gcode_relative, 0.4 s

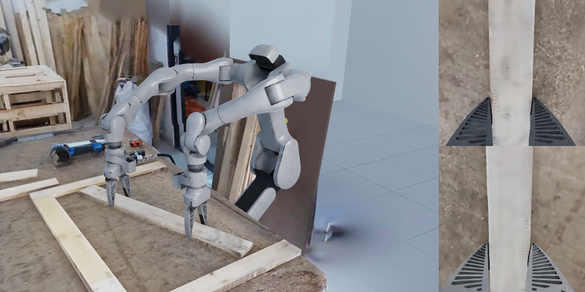R 480 -181 23, 0 0 -100, 94 33 0, 80. L 348 196 23, 0 0 -100, -94 -33 0, 81. Base. Camera 1047 1273 813, -56 -75 -34, -80 60 0

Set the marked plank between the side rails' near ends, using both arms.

T1 G91 G1 X-0.3 Y0.2 Z6.5 A0.0 B0.0 C0.0 S60.0
T2 G91 G1 X-0.2 Y0.2 Z7.3 A0.0 B0.0 C-0.4 S60.1
